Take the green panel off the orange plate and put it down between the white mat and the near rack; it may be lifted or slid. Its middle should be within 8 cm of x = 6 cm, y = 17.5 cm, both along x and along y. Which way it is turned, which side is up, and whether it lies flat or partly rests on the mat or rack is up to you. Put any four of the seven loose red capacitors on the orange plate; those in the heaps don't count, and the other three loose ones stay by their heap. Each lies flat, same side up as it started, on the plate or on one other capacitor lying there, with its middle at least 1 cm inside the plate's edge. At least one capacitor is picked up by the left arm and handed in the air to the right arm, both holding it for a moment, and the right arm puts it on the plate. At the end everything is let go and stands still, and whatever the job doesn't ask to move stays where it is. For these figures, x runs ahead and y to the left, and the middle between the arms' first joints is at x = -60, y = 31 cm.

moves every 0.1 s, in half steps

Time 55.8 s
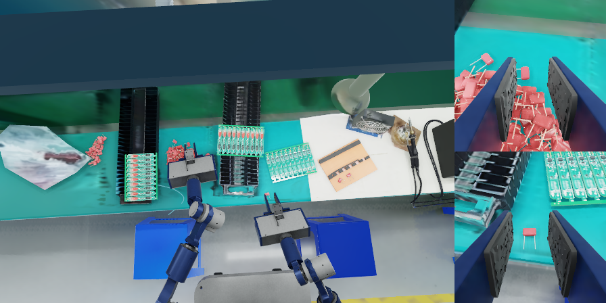C577 R534780273486568572598500519027e590755169 L465781319486565574598500519024e456737192

R494510506 L493510514
R498508508 L495510510
R498508506 L496506508
R498506506 L496506508
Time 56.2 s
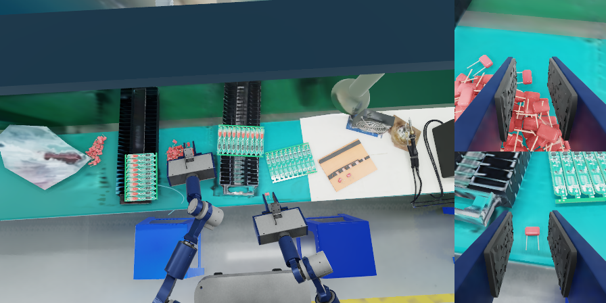C577 R534782274486569571598500520027e589754169 L464783321486565574598500519024e456735194

R500506506500502500500 L498506508
R500506506 L498506508
R498506504 L496506508
R498502504 L498502504
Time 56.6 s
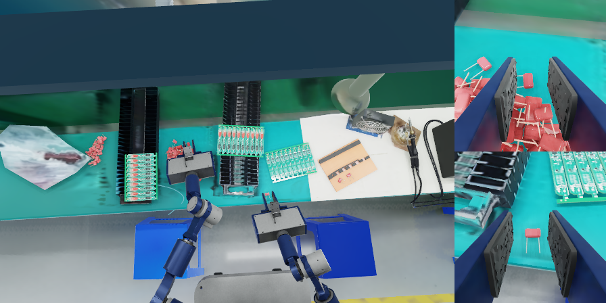C577 R533784275487569571598500519027e589754169 L463784322486565574598500519024e455734195

hold
hold
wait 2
L498506504
L498514508
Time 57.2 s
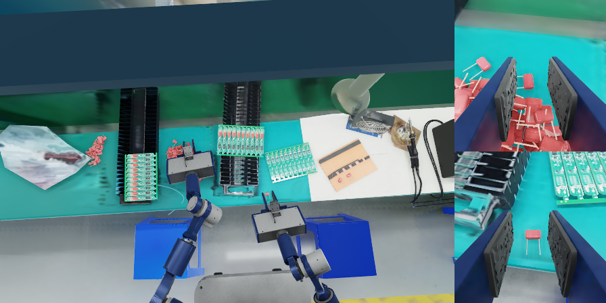C577 R533783275487569571598500519027e589754169 L463785323486565574598500519024e455733196

L497516510
L495514510
R502510504 L498508508
R502518508 L498504504
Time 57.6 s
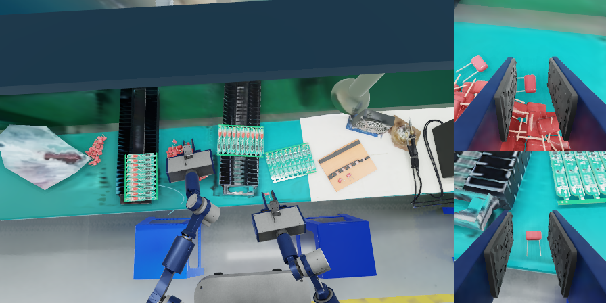C577 R533784276487569571598500519027e589754169 L463788325485565574598500519024e454731198

R501520510 L500502504
R502516508 L500502502
R502512506 L500502502
R500510504
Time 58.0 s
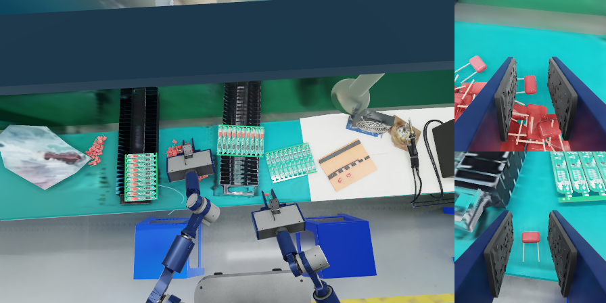C577 R533788277487569571598500519027e589754170 L462788325485565574598500519024e454730198

R500506504
R500506504 L500502502
R500506506 L498504504
R498508506 L498504506
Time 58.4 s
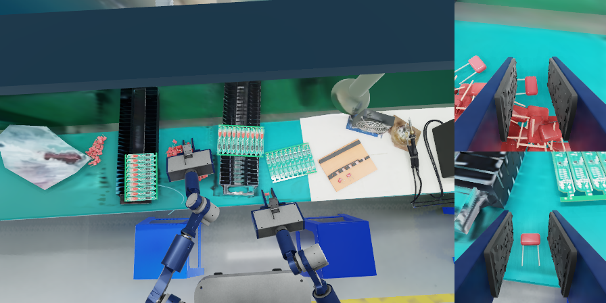C577 R533789278487569571598500519027e590754170 L462789326485565574598500519024e454730199

R500506504 L500502504
hold
hold
hold
hold
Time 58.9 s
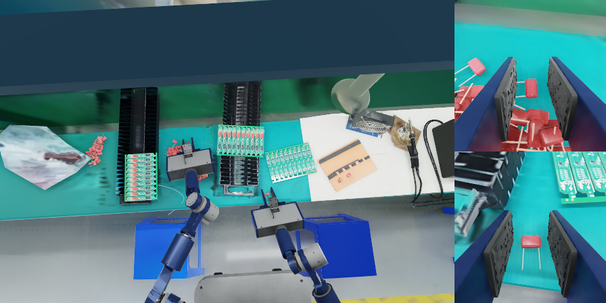C577 R533789279487568572598500519027e589754171 L462789326485565574598500519024e454729199

R500500500500500500473 L500502500500502500476
R500500500500500500473 L500502500500502500476
R500500500500500500486 L500500500500500500493
R500500500500500500486 L500500500500500500493
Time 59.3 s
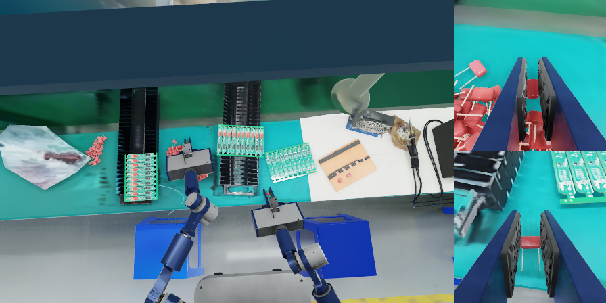C577 R533789279487568572598500519015e589754171 L462789326485565575598500519008e453729199

R500500500500500500486 L500500500500500500493
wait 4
R504482502 L506480496500504500493
R508466502 L512460493500506500493
R528466508 L529462480500512498493
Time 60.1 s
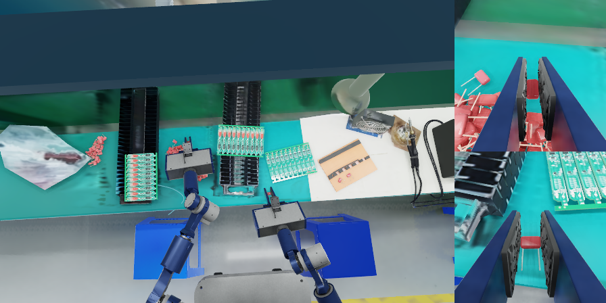C577 R535785279486569571598500519015e590754172 L464783325488564576599501514008e454732197

R545474511 L546470469500520498493
R555480511 L552476461498524498493
R555480511 L552472463500524498493
R555480511500498500490 L554474463500524498493
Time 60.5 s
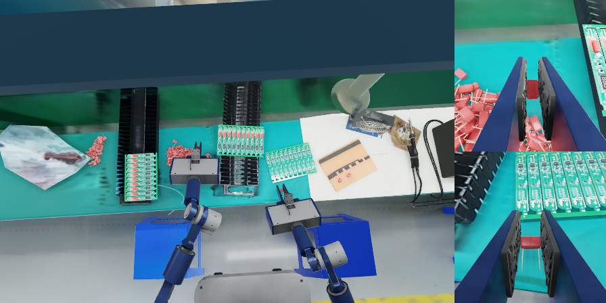C577 R546781281486569571598500519015e596755173 L475776318502564576600500497008e455739190

R555482511 L554478463498524500493
R557486513 L556484463500524500493
R557488513 L556488461500524500493
R559490511 L558496459498524500493
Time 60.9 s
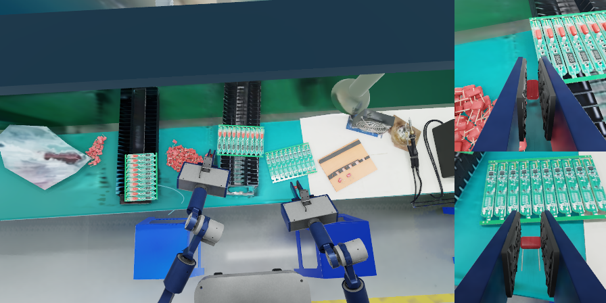C577 R557778284486569571598500519015e604757175 L487772310516565575598500479008e454743186

R559494511502498498490 L558498461500524500493
R559498513 L558502459500524500493
R559500513e532504500 L556502459498524498493
R559500511e530504500 L558502459498524498493
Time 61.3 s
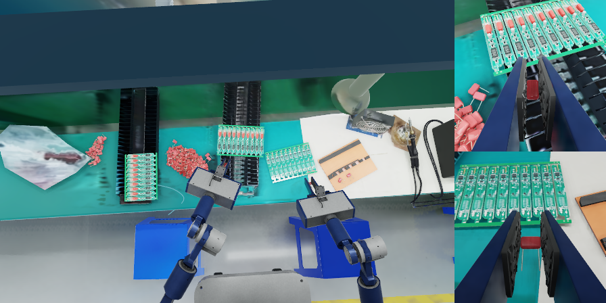C577 R570777287485568572598499520015e613758176 L500772302530565570592499461008e453746184

R557500511 L558502461500522500493
R559500511500498500490 L558502459500522500493
R559500511 L556502459500524500493
R559500511 L556500461500524500493
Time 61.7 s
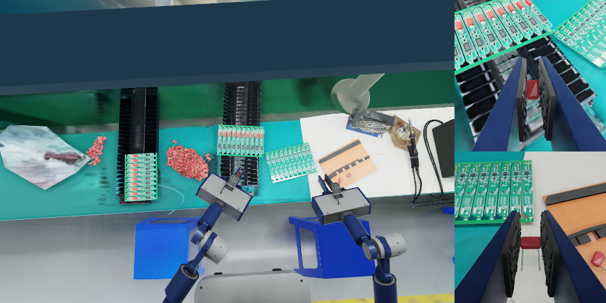C577 R582777289485568572598500521015e621758177 L512772294541565564584500446008e453748182

R559500513 L556500461500524500493
R559502513 L558502459500524500493
R559502511500498500490 L558502459500524500493
R559504511 L556506461500524500493
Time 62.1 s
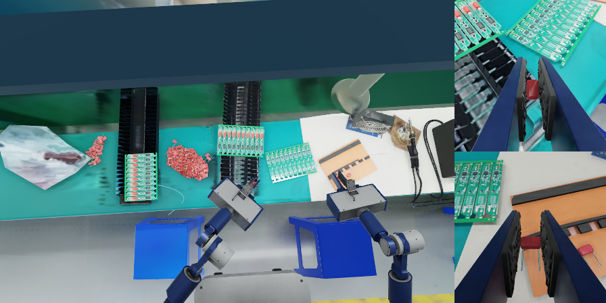C577 R594777292484568572598500522015e630757177 L524773285552565556573500432008e452748182

R559506511 L556510461500524500493
R559508511 L556516461500524500493
R559510511 L554522461498524500493
R559510513 L548530473498520500493
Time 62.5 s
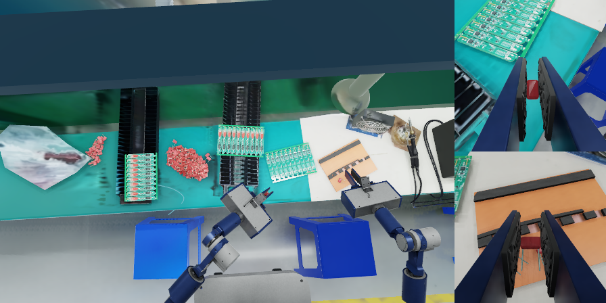C577 R606779295484568571597500522015e638756177 L535777277561565545560499420008e453747183

R555508511500498500490 L543532484500516500493
R534506506 L524520493500508500493
R526510507e504498500 L516518503
R525512511e502498502 L514526509
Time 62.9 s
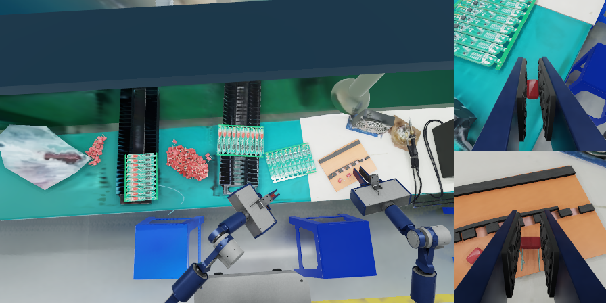C577 R614781296483568571597500523015e642754176 L541782276563565542556500417008e454746184

R525512511 L514524509
R514506507 L508512506
R504508506 L506506504
R500512508 L506508504
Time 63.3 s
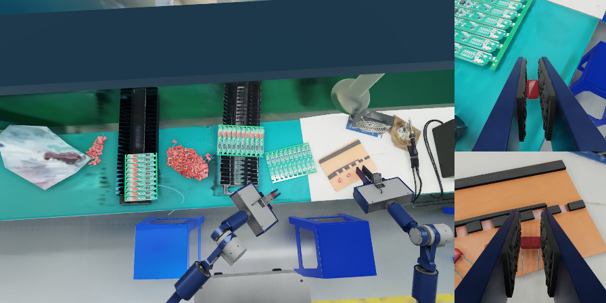C577 R617784298483568571597500523015e643754176 L542786277563565542556500417008e455745185

R498512508 L506508504
R498510508 L504506502
R500508506 L502504502
R500506504
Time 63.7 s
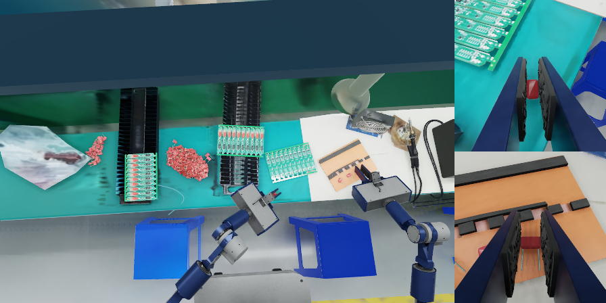C577 R616786299483568571597500523015e642754177 L543787278563565542556500417008e456745185

R498506504 L502504502
R500506504 L504506502
R500508504 L504508502
R500506504 L504506502
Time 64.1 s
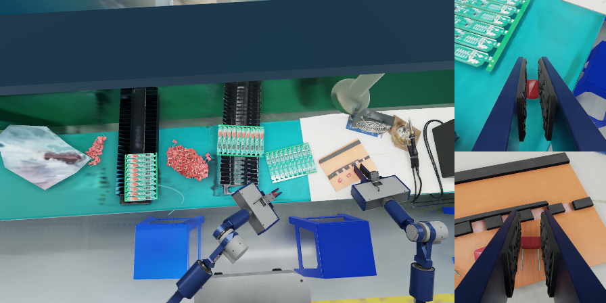C577 R616787300483568571597500523015e642754177 L544788278563565542556500417008e456744185

hold
hold
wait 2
R500500500500498498514 L500500500500502500519
R500500500500500498513 L500500500500502500519
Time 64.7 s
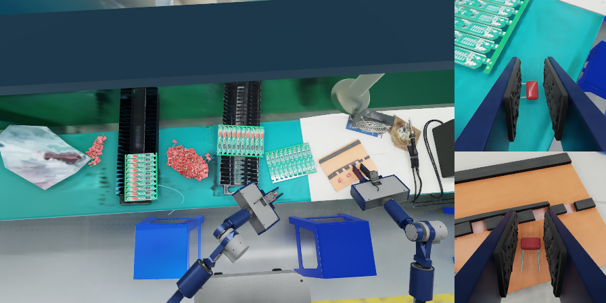C577 R616787300483569571597500523024e642754177 L544788278563565541555500416022e456744186

R500500500500500500506 L500498502500500500509
L500500500
hold
hold
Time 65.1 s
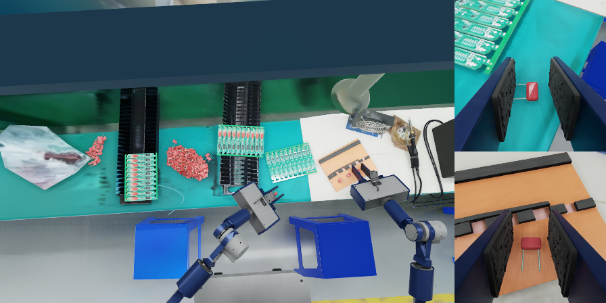C577 R616787300483568571597500523027e642754177 L544788278564565541555499416026e456744186

R490482493 L496488498
R481466485500496500500 L492476496
R461468480500492500500 L484470495
R443478479500490500500 L478472495
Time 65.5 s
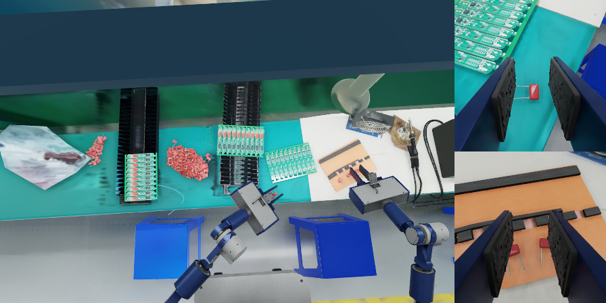C577 R610782297481568570596499527027e641754177 L542782278564565542555500417026e455745186

R437482478500490500500 L472472492
R435484478500490500500 L470472492
R435486476500488500500 L468474492
R433488476500488500500 L466476492
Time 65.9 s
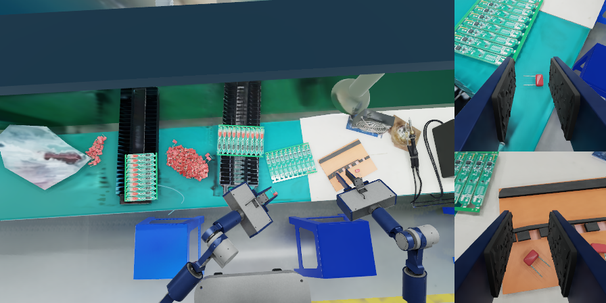C577 R596779292475568568594499535027e638755177 L536776276564565542555500416026e450746185

R435492476500490500500 L465478490
R433494476500490500500 L464478492
R433498476500488500500 L464480492
R433498476500488500500 L463482490
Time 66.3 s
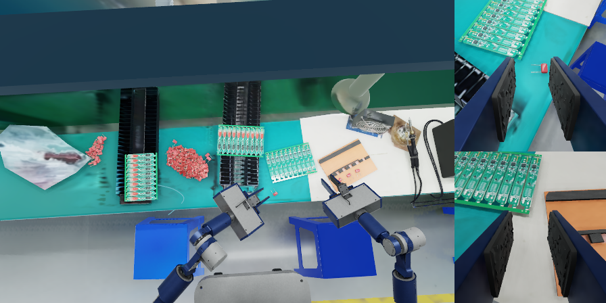C577 R582778287470568566591499542027e633756177 L529772275564565542555500416026e445748184

R433500476500490500500 L461484490
R433500476500490500500 L461484490
R433500476500490502500 L461486490
R433502478500488502500 L461488490
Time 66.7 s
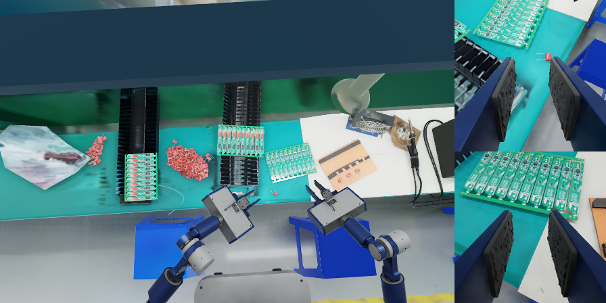C577 R568778282464568564587500549027e627757177 L520768273564565542555500416026e440749183

R433504476500488500500 L460488492
R433504476500490500500 L460486492
R433504476500490500500 L461486490
R437506478500490500500 L463488490
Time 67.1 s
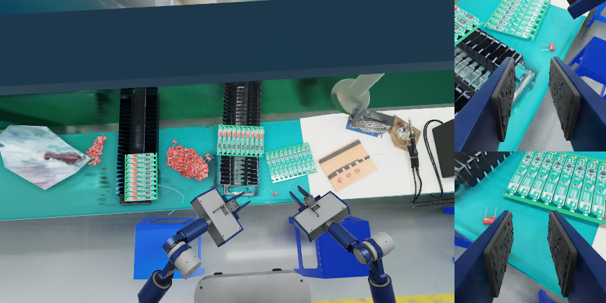C577 R555779277460569561583500555027e622758177 L512765271564565542555500417026e435750182

R461504486500494500500 L476494495
R469504490500494500500 L482496495
R467506490500494500500 L482494495
R467506488500494500500 L484494497
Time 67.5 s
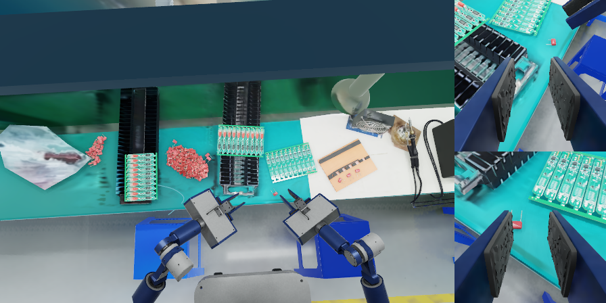C577 R547780275457569559581500559027e618758176 L508764270564565542555500417026e432750182

R473504490 L488496497
R480508499e480500497 L488496495
R488510505 L490496495
R492510506 L492498498
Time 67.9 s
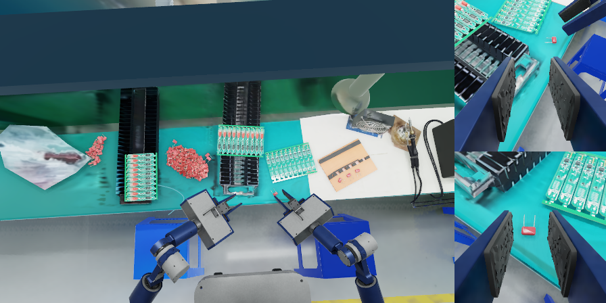C577 R543781275456568559580500560027e616758176 L506763269564565542555500417026e430750182

R494508506 L494498500
R494508504500498500500 L494498500
R494506504 L494498498
R496506504 L494498498
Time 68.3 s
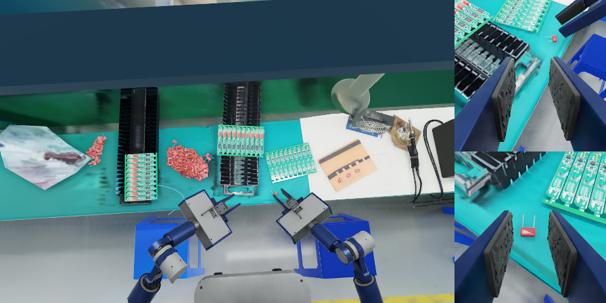C577 R543783276456569558580499560027e615758176 L505762269564565542555500417026e430750182

R494506504 L494498498
R496506502
hold
hold
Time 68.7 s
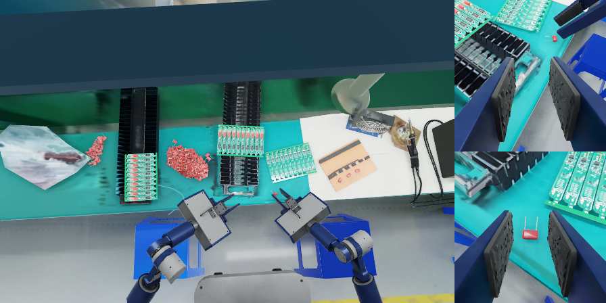C577 R542784276456568558580500560027e614758176 L504762269564565542555500417026e429750181

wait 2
R498510504500504500500
R496518508500506500500
R494518506500508500500
R496514504498506500500
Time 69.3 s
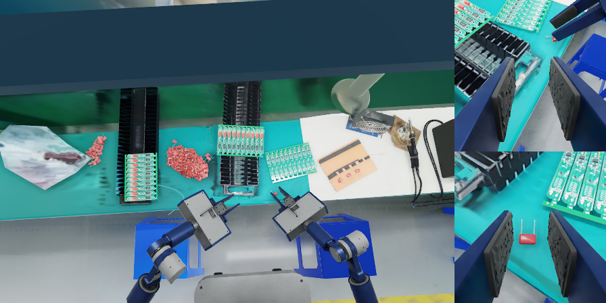C577 R541786277459568560582499557027e612758175 L504762269564565542555500417026e429750181

R496510504500504500500
R498510504500504500500
R498506502
R498506504
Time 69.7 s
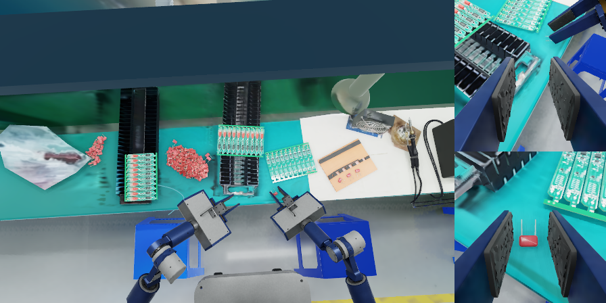C577 R540788278460568561583499555027e610758175 L504762269564565542555500417026e429750181

R498506506
R496506506
R498506502
hold
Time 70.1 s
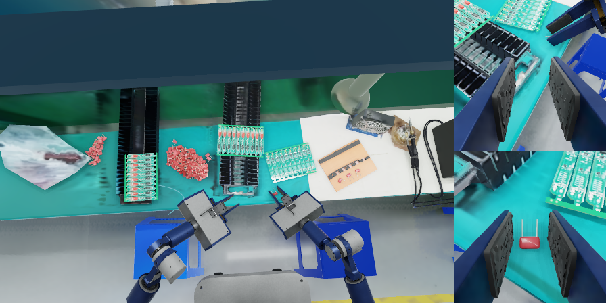C577 R540789279460568561583500555027e610758175 L504762269564565542555500417026e429750181

hold
hold
hold
R500500500500500500473
R500500500500500500473
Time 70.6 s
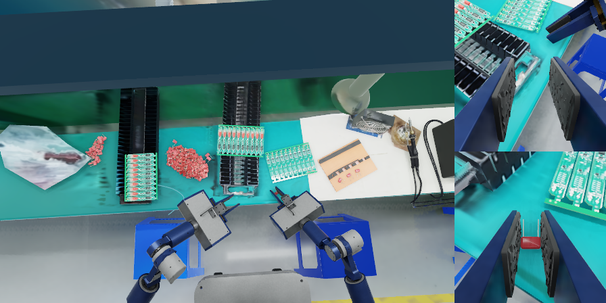C577 R540789279460568561583499555015e610758175 L504762269564565542555500417026e429750181

R500500500500500500486
R500500500500500500486
R500500500500500500486
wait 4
R506482502
R514462505
R537462510
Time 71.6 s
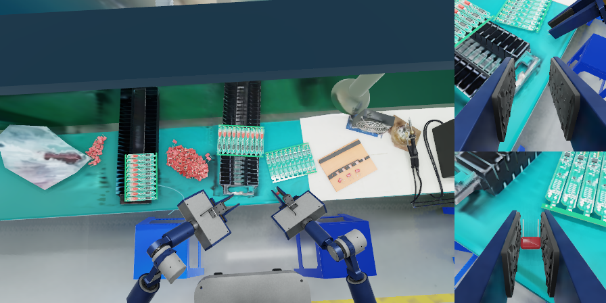C577 R542785279459569560583500556015e611757176 L504762269564565542555500417026e429750181

R557472513
R565478516
R565478516
R565480516
